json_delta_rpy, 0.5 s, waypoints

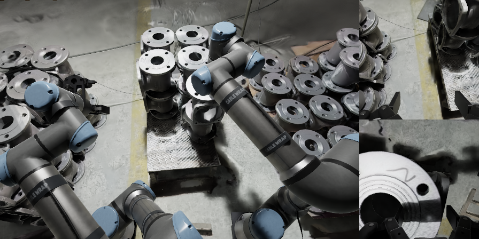R 483 -117 392, 1 0 -100, -94 -34 -1, 73. L 370 356 423, 48 0 -88, -1 -100 -1, 88. Camera -99 9 1069, 56 2 -83, 1 -100 -1

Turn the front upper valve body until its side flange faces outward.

{"right": {"position": {"x": 3.4, "y": 36.9, "z": -0.6}, "rotation": {"roll": 0.2, "pitch": 0.4, "yaw": -30.6}, "grip": 0.82}}
